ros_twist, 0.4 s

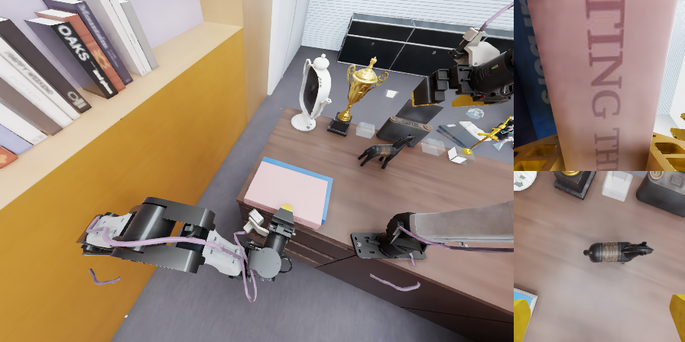R 275 -449 306, 49 -1 -87, -1 -100 1, 94. L 87 -97 51, 93 -37 1, 0 1 100, 37. Camera -107 -6 545, 57 0 -82, 2 -100 1

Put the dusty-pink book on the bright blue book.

right_twist: {linear: {x: 0.000, y: 0.000, z: 0.000}, angular: {x: 0.00, y: 0.00, z: 0.00}}
right_gripper: {position: 0.094}
left_twist: {linear: {x: -0.010, y: 0.004, z: 0.005}, angular: {x: -0.01, y: 0.00, z: 0.00}}
left_gripper: {position: 0.074}
